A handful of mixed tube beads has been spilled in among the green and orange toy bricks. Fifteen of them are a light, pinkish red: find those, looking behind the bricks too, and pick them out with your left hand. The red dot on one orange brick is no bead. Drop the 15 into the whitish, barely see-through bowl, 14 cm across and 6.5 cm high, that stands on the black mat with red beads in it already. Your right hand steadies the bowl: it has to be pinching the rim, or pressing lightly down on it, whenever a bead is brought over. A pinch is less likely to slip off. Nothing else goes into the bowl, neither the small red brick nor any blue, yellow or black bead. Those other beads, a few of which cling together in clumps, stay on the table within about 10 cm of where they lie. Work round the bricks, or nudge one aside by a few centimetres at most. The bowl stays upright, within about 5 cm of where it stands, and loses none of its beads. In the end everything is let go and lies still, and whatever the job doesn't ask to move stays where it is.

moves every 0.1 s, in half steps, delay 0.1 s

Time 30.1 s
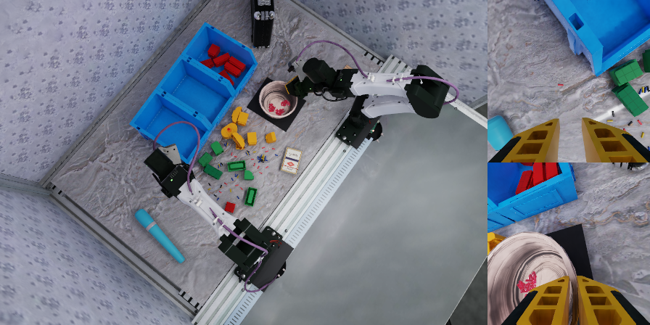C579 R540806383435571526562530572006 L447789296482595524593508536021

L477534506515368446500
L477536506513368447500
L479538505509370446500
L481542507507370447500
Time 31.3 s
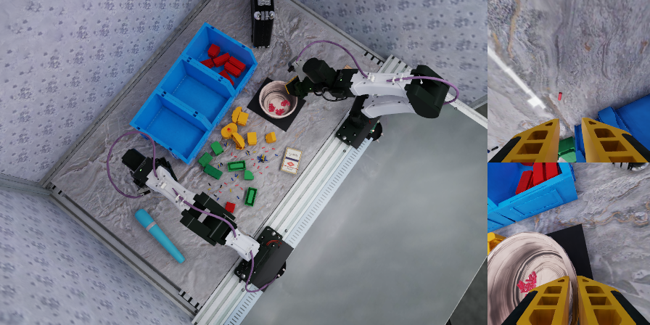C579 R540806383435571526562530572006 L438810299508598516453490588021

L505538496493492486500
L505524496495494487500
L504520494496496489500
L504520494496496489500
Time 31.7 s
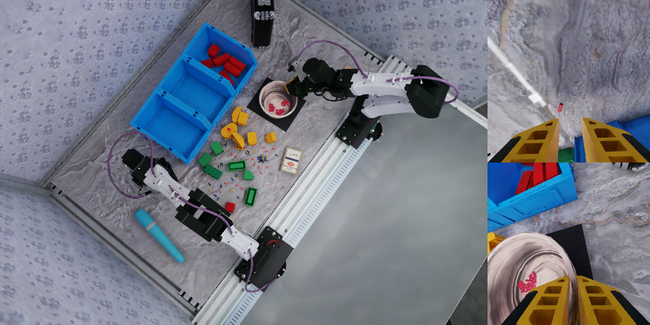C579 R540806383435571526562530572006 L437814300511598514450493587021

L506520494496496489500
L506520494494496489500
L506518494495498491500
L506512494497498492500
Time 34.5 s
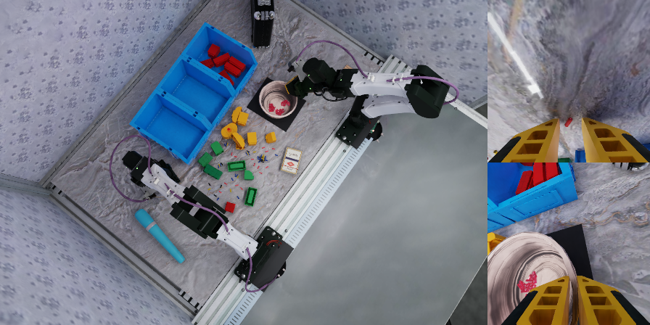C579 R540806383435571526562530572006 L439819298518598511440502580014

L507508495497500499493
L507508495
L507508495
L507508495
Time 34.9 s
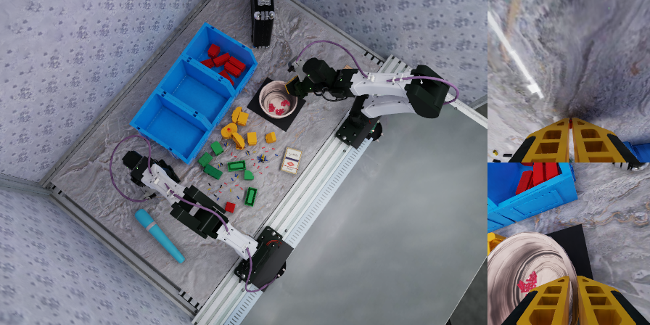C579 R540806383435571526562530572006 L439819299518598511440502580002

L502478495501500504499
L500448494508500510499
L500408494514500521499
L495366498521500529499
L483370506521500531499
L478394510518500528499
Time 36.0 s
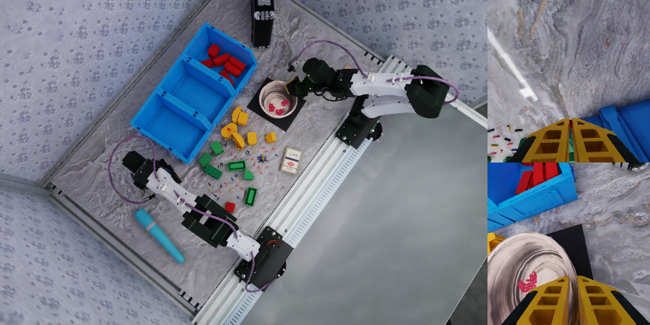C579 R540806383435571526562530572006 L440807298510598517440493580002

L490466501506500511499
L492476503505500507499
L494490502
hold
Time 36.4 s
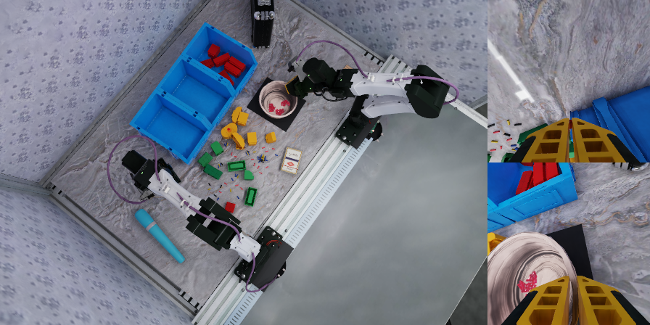C579 R540806383435571526562530572006 L440803298507598520440488579002

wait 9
L503484503504502505499
L508468506505504509499
L542448530509516514499
L574428553512528517499
L614430583514554521499
L633448595512572523499
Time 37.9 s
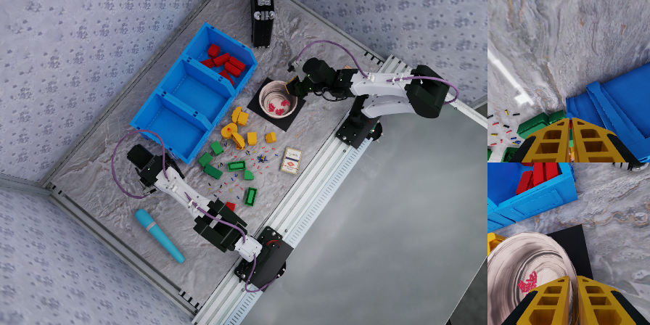C579 R540806383435571526562530572006 L445795304502597523448481583002

L641478593507586525499
L634494591506592530499
L625500596509598533499
L619496602513600536499
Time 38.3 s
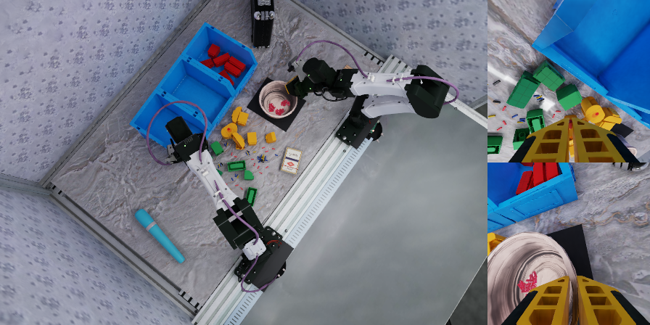C579 R540806383435571526562530572006 L470791320504597524491476597002

L616500606517600536499
L614506613517598536499
L613514623519592536499
L613522628520586531499
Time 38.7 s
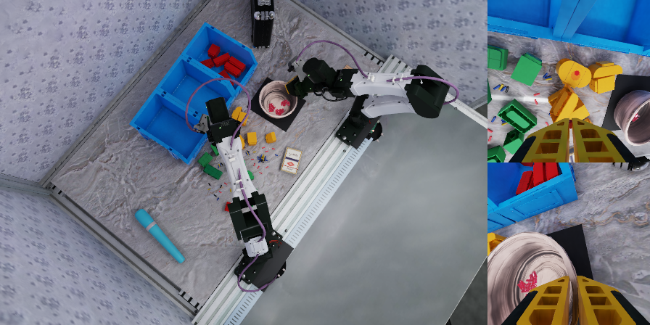C579 R540806383435571526562530572006 L492791334504596527544474586002

L615528627519572525499
L613526628519558517499
L605528622519544510499
L599532613517534507499
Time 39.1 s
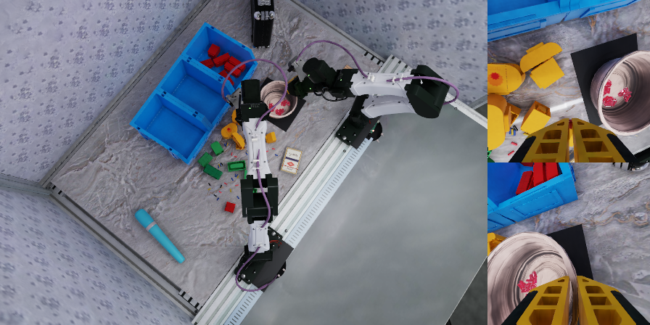C579 R540806383435571526562530572006 L512795351505595531574476563002

L581536592515526505499
L568536580512520504499
L547534560510514503499
L532532548509510501499
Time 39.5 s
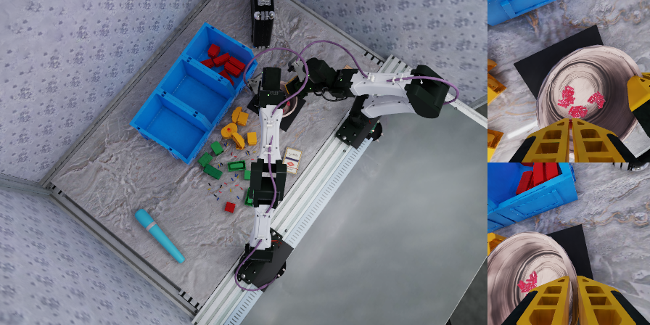C579 R540806383435571526562530572006 L525800364508594533582475551002

L516524533507506502499
L509516526507504502499
L509510525509504501499
L508508523509504501499
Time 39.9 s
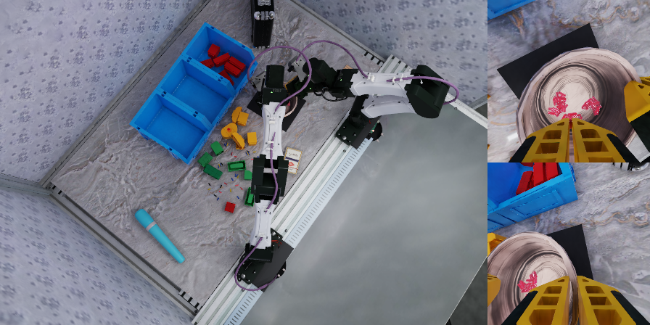C579 R540806383435571526562531572006 L527803366508594533583475550002

L508508523509504501499
L508508523509504501499
L509510518506504500499
L507510513
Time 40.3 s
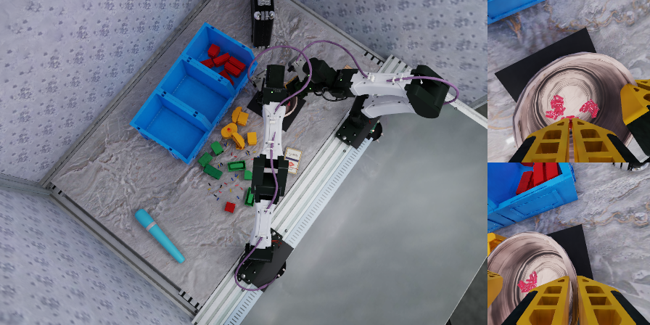C579 R540806383435571526562531572006 L528803367508593535583474549002

L505506507
L501500504
hold
hold
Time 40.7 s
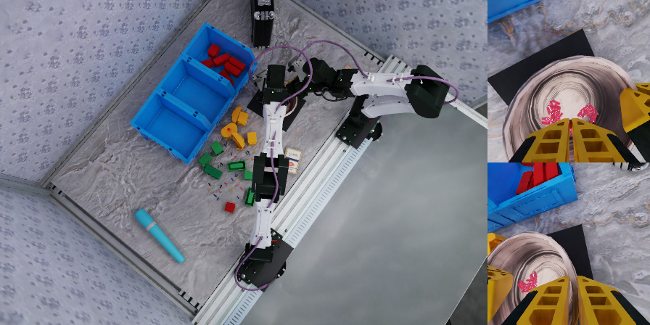C579 R540806383435571526562531572006 L528804368508593536584474548002

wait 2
L500496500500500500514
L500494500500500500508
L497482491502500499505
L493472479
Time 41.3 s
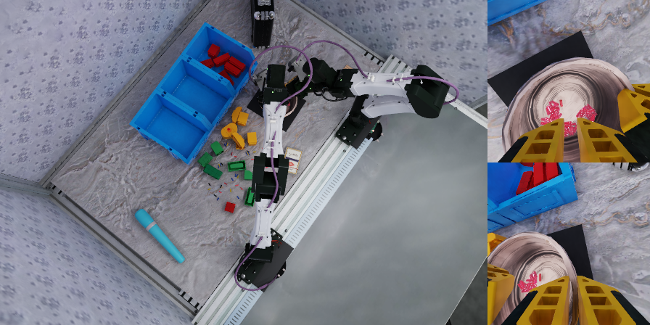C579 R540806383435571526562531572006 L528804369509593537584474548011

L471462442498496501500
L450448405494492502500
L428440375495494504500
L409436367498496507500
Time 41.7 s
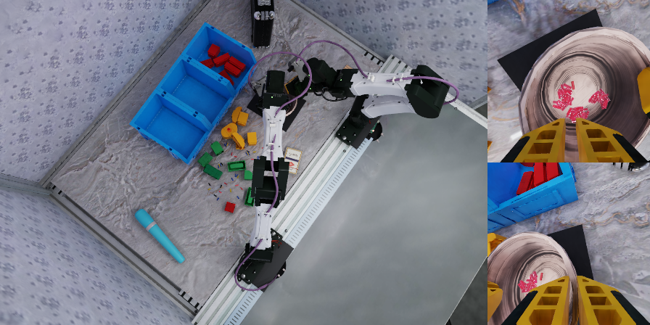C579 R540806383435571526562531572006 L527804360508595531584477549010

L397460358496498512500
L399484357495502515500
L405500357495506515500
L405508357495506515500
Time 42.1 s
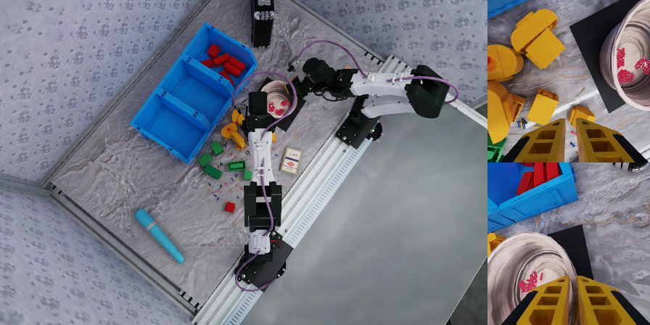C579 R540806383435571526562531572006 L513800337504596527584483551010

L404510360495502515500
L407514361496498514500
L409522362493488511500
L413528361490478508500
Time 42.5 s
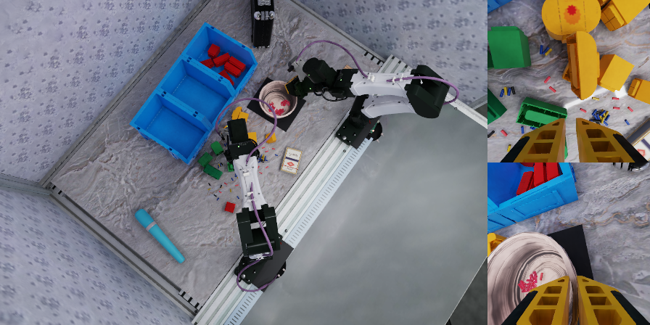C579 R540806383435571526562531572006 L498804315499598522584489552010

L421534373487470505500
L430536380485466501500
L445538398484468497500
L456536412483472495500
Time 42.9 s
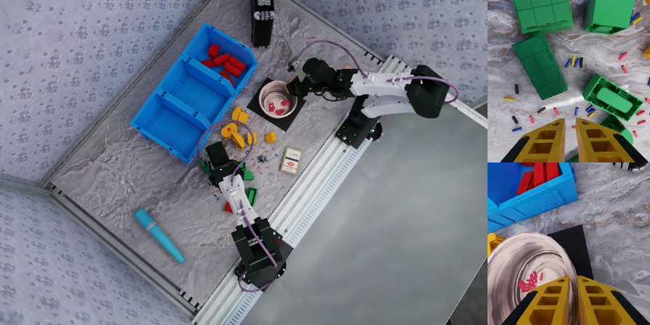C579 R540806383435571526562531572006 L486810297496599514575494566010

L475532435485480495500
L486534450485486495500
L499530462487492494500
L504524465487494494500
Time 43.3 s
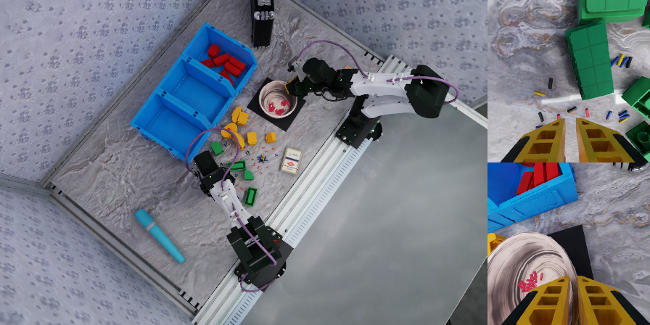C579 R540806383435571526562531572006 L480813291496600509568496573010

L506516468490496497500
L506512468490496497500
L506512468490496497500
L506512468490496497500
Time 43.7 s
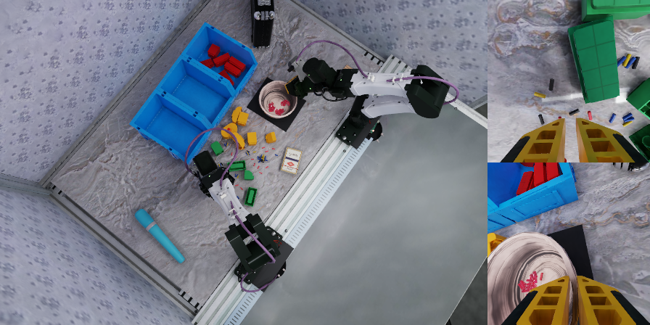C579 R540806383435571526562531572006 L480814290497600508567496574010

L506510470492496496500
L505506479
L504500488
L502498495
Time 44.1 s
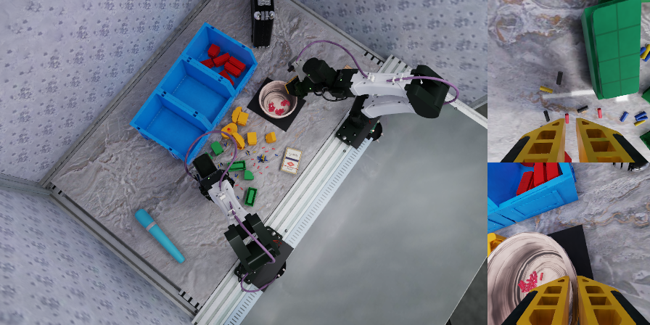C579 R540806383435571526562531572006 L480816288498600505566497575010

L502498495
L502498495
L502498495
L503498497
L503498497
L501496497
L502498499
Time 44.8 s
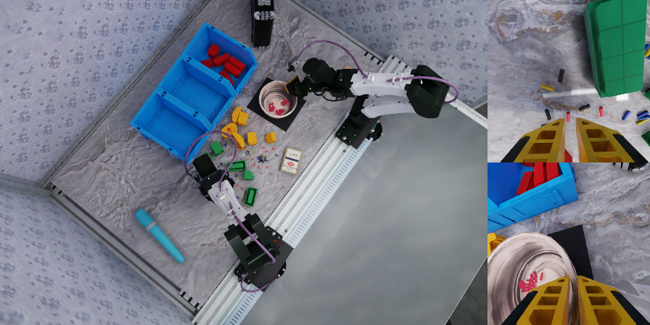C579 R540806383435571526562531572006 L480816287498600505566498575010

hold
hold
L499496503
L499496503
hold
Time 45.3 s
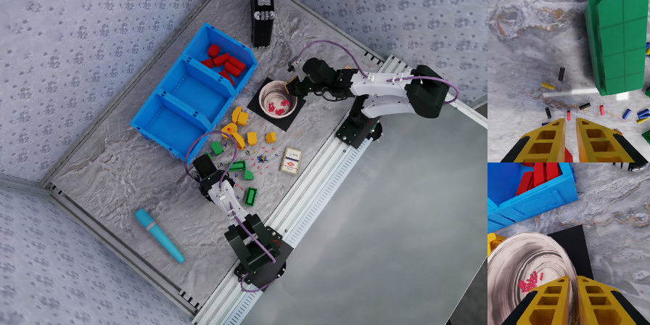C579 R540806383435571526562531572006 L481816287498600504566498575010

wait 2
L502508499497502499500
L505518496492504496500
L506522494492504494500
L507528491489502493500
L509530490489502493500
L509530490489502493500
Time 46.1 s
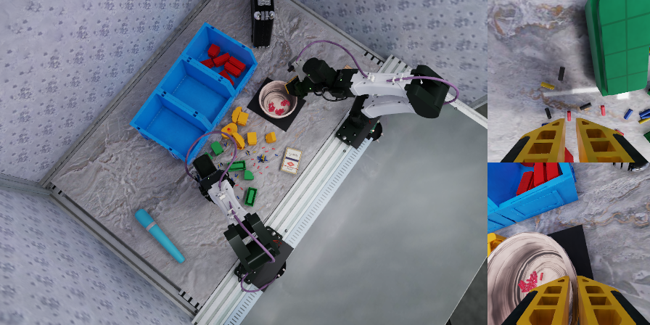C579 R540806383435571526562531572006 L481817286499600504566498575010

L507524491490502495500
L506522494492502494500
L506520494492502496500
L504518494492502496500
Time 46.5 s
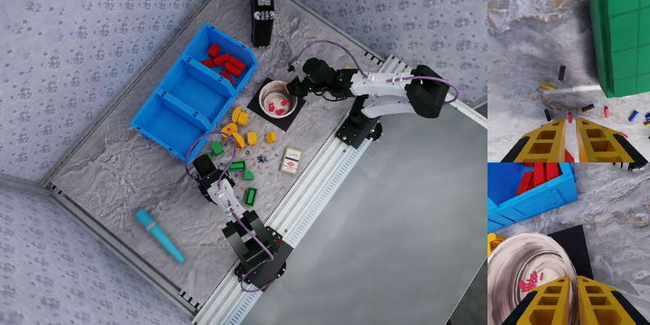C579 R540806383435571526562531572006 L481818286500600501566499575010

L505516496494502496500
L505516496494502496500
L505514496495502498500
L502508499
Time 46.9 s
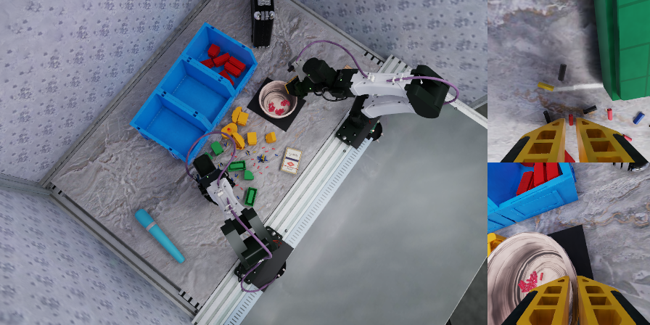C579 R540806383435571526562531572006 L482820285502600499567499575010

hold
hold
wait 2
L500504500500500500491
L500504500500500500491
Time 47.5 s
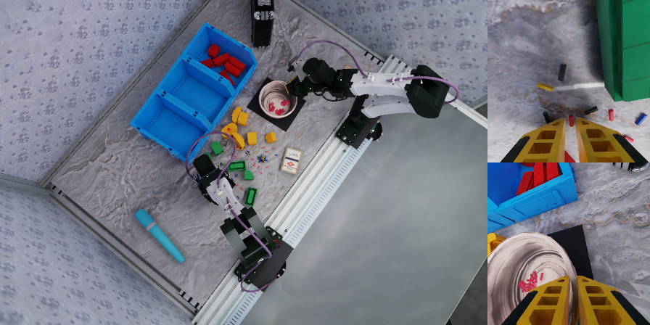C579 R540806383435571526562531572006 L482820285502600499567500574006

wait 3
L501474502513500506499
L499444503524500515499
L508402523542508523499
L512364551556516533499
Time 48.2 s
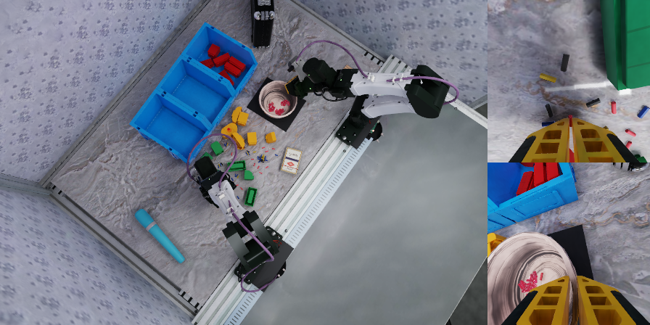C579 R540806383435571526562531572006 L482817284499600502567499574002

L510392547545514526499
L509440526526508514499
L503480508508502504499
L499488504
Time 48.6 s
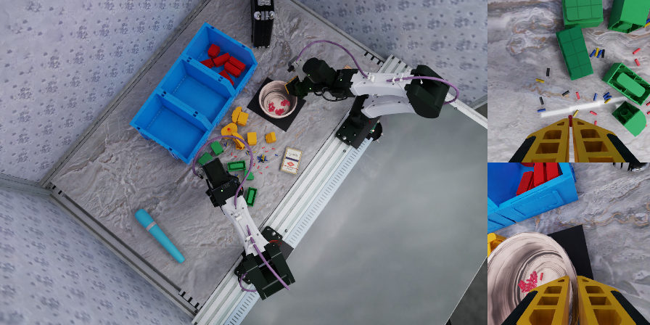C579 R540806383435571526562531572006 L484804289488597523572492569002

L499488504
L499488504
L500488506
L500488506
L500488506
L500488506
L498488505
L498490505
L498492505
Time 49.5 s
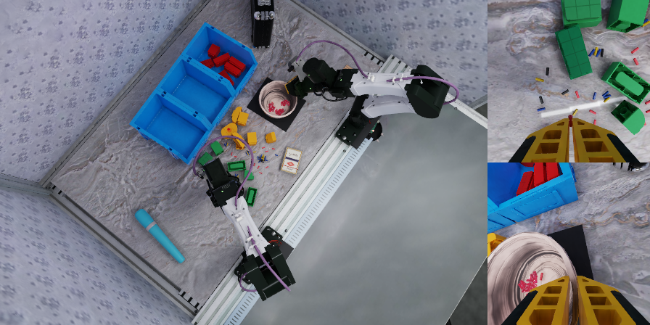C579 R540806383435571526562531572006 L484803289488597523572492569002

L498496505
L498496505
L498496505
L498496505
hold
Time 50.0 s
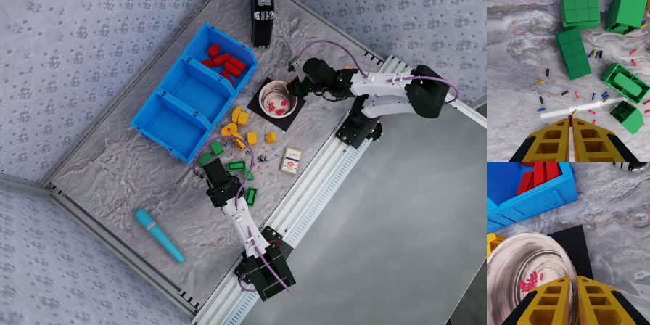C579 R540806383435571526562531572006 L484803289488596524572492569002

hold
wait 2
L510500516500506500499
L520498531500512500499
L541494568499522498499
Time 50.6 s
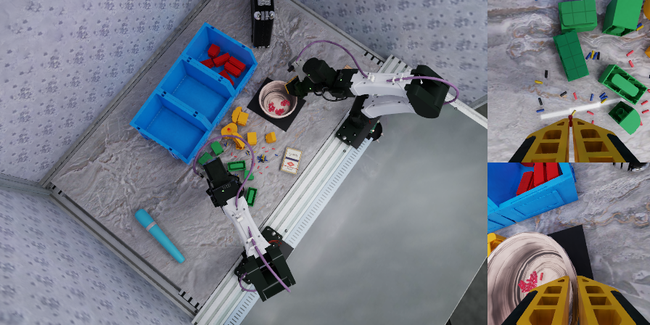C579 R540806383435571526562531572006 L484802291488596525574492567002

L557498595496530495499
L572500619495524491499
L577502628493516487499
L582504630495502485499
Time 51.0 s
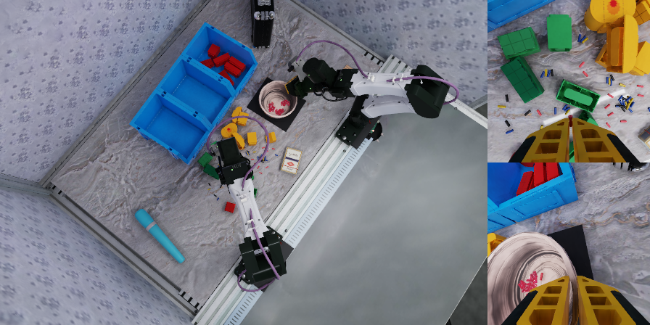C579 R540806383435571526562531572006 L494799308493596528584491553002

L581506628496494482499
L584512625495486480499
L584514625497484480499
L586520624499486479499
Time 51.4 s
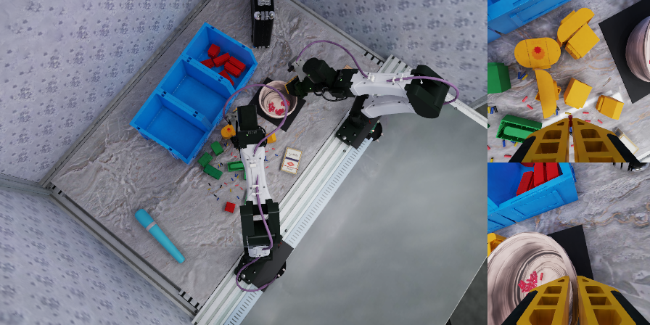C579 R540806383435571526562531572006 L507796333499595531585485550002

L586524624500490481499
L580530614501496485499
L575536605502502489499
L561544582501504491499
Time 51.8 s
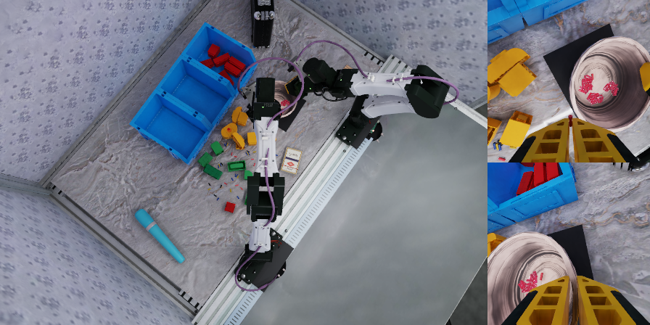C579 R540806383435571526562531572006 L520795356504593536583477550002

L550550569500506494499
L533556546496504495499
L523560530492502496499
L515554512490500497499
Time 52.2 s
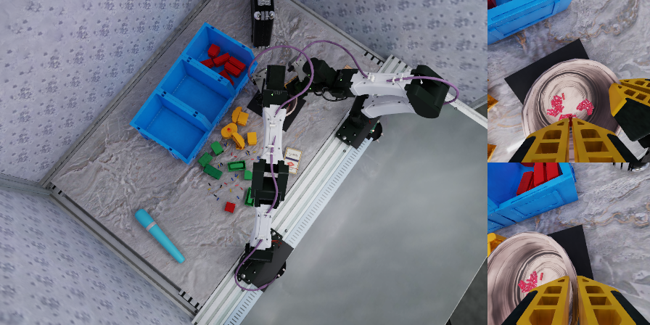C579 R540806383435571526562531572006 L527798368506591540585474546002

L510544503492500496499
L508538497492500496499
L508536497492500496499
L508536497492500496499
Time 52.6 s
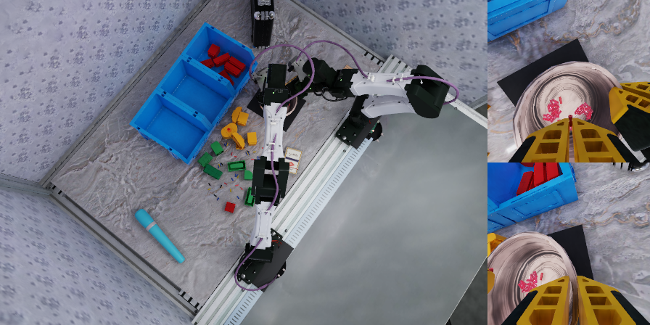C579 R540806383435571526562531572006 L528799369506592540585474546002

L508536497492500496499
L506534498492500496499
L506526498494500496499
L504512499
hold
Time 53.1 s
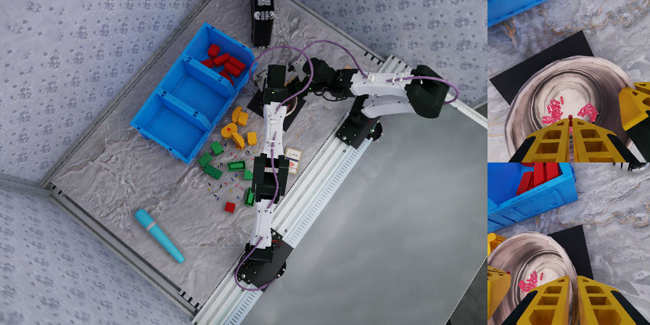C579 R540806383435571526562531572006 L528804368508593536584475547002

hold
L498496501
L498496501
L498496501
L498496501
L498496501
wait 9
L498496501501500502514
L498494501501500502508
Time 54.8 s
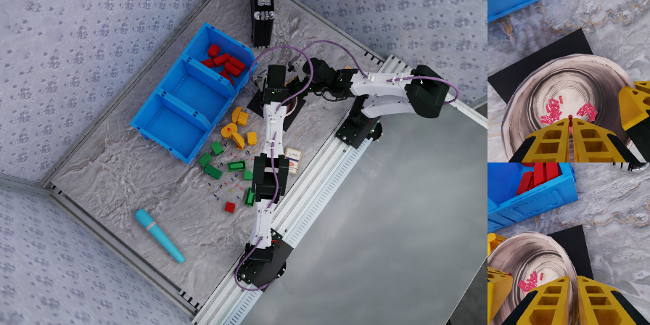C579 R540806383435571526562531572006 L529804368509593536584474547003

L492484488501498502505
L485474476
L462466435496492501505
L441454398494486500505
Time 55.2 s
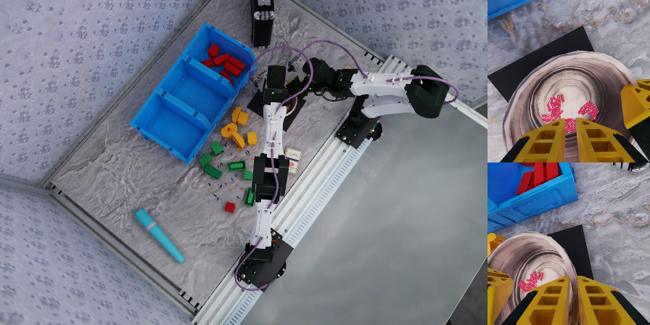C579 R540806383435571526562531572006 L529804368509593535584474547010

L419448374496476499500
L403450369498468501500
L398472362498462501500
L403490364499460503500
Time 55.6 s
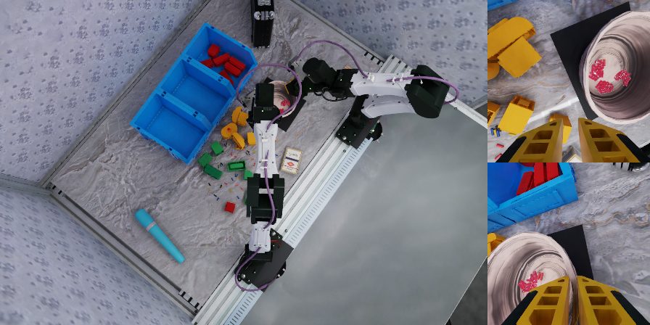C579 R540806383435571526562531572006 L518799345506596529578478558014

L403502364499456503500
L400508368499452504500
L399518370499448504500
L401528369498448505500
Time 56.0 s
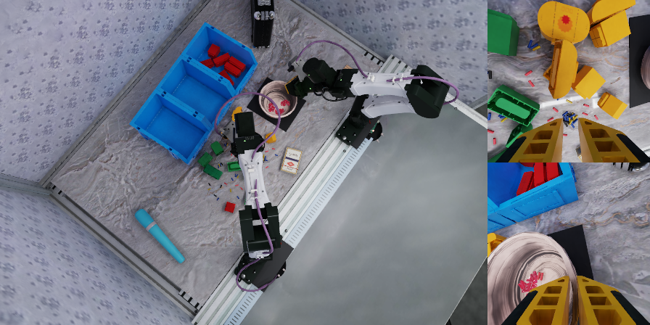C579 R540806383435571526562531572006 L503799321501597525563480575014

L411544381491452503500
L419554391484456502500
L437564418478466499500
L454568436475474496500
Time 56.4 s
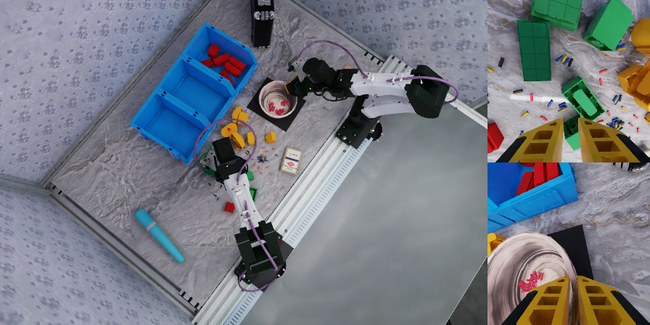C579 R540806383435571526562531572006 L490806302497598518542485589014

L473564459475486496500
L485564469475492496500
L491546475482494498500
L491528482490496501500
